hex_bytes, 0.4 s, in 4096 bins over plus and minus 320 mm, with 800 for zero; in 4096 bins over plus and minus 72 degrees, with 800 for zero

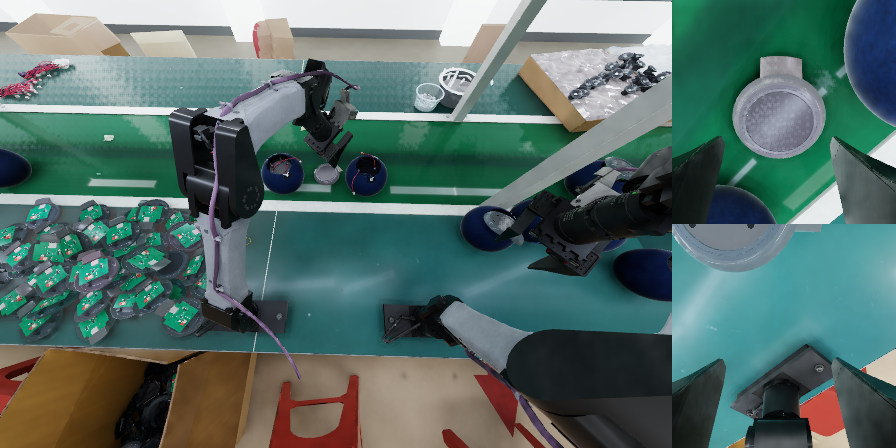R 387 386 104, 14 98 13, 69 0 -73, 76. L -25 479 440, 38 89 25, 65 -6 -76, 76. Camera 1145, 0 92 39, 100 0 0

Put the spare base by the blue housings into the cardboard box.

8008008008008008001EE8677A888A7F77FC8091FF
